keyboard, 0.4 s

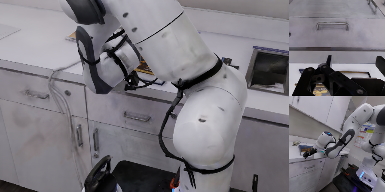R -83 723 1193, 15 87 48, -95 -2 33, 88. Camera 736, 0 54 84, 100 0 0

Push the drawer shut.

> r4
